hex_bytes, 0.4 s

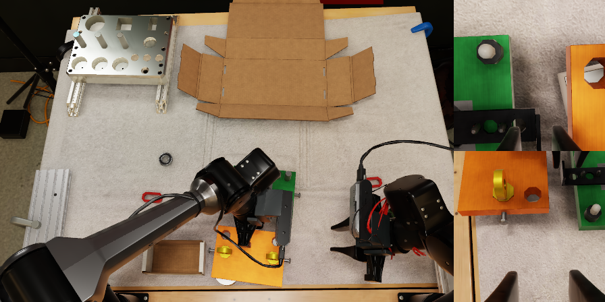R 157 735 117, -64 77 8, 13 1 99, 32. L 12 792 172, 25 97 -4, -14 -1 -99, 19. Camera 853, -6 93 37, 100 7 0

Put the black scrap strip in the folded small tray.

800800800800800800AEC7E480587F7FF7F17E7D0A
